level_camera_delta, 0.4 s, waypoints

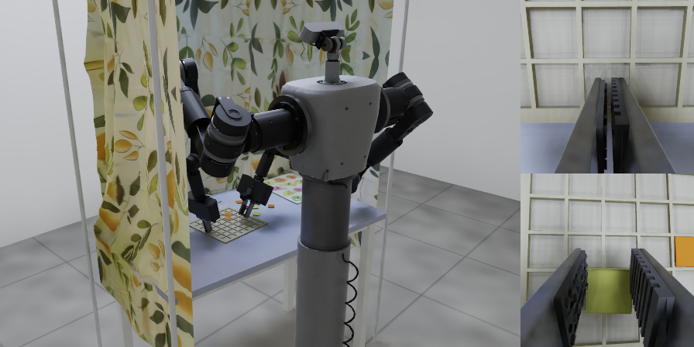R -62 827 1813, -39 88 -28, -71 -9 70, 24. L -197 854 1736, 17 97 18, 72 0 -69, 3. Camera 875, 0 34 94, 100 0 0

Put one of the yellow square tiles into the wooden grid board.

R506513490500499500495 L500500500500500500498
